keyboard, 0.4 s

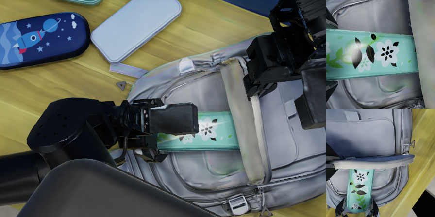R 152 693 146, -19 94 -27, -96 -23 -13, 6. L -4 834 89, 41 91 0, 2 0 -100, 79. Camera 914, 0 99 16, 100 0 0

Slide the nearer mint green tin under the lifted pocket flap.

R> x6 L> d48 f6 w1 x41
